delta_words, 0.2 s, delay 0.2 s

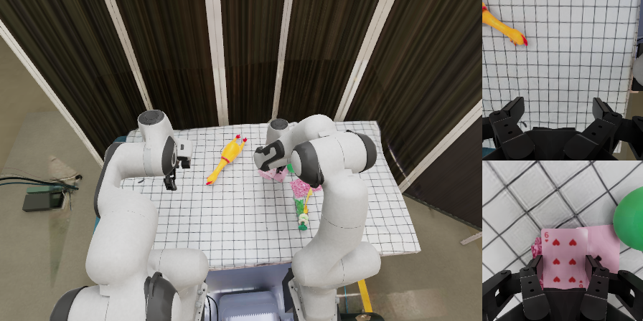R 148 1190 730, 1 100 1, 82 0 -57, 52. L -242 912 517, 0 100 0, 3 0 -100, 85. Camera 1210, 0 84 54, 100 0 0

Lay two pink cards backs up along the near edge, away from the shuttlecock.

R up 4 near 5 ccw 1 tipleft 1 close 17
